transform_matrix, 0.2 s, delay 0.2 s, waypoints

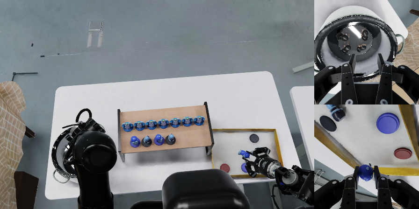R 329 -316 107, 53 35 -77, -79 54 -30, 30. L 304 384 200, -1 29 -96, -76 63 19, 45. Camera 10 48 1278, 44 3 -90, 1 -100 -2
right matrix: -0.306 -0.788 0.534 0.329 -0.768 0.536 0.350 -0.316 -0.562 -0.304 -0.770 0.107; gripper: 0.030
left matrix: -0.655 -0.756 -0.009 0.304 -0.726 0.625 0.286 0.384 -0.211 0.194 -0.958 0.200; gripper: 0.045

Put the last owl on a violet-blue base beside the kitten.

right matrix: 0.356 -0.750 0.557 0.328 -0.923 -0.190 0.334 -0.316 -0.145 -0.633 -0.760 0.113; gripper: 0.012
left matrix: -0.658 -0.753 -0.009 0.305 -0.723 0.628 0.287 0.384 -0.210 0.195 -0.958 0.200
